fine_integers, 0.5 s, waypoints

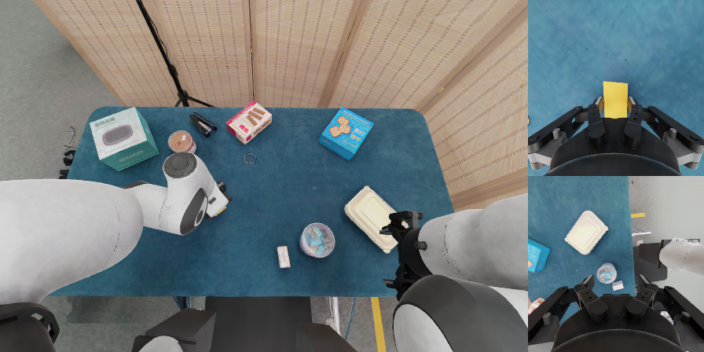R 329 -247 310, -2 1 -100, -100 2 2, 85. L 468 191 16, 0 0 -100, -78 63 0, 48. Camera 293 -1 767, 37 3 -93, 10 -99 1
32935,-24673,31031,21885,-22415,-263,8498,46814,19077,1626,13471,-28365,31,4845

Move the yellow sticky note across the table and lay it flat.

32935,-24673,31031,21885,-22415,-263,8498,46556,19176,3089,13466,-28345,3,4478
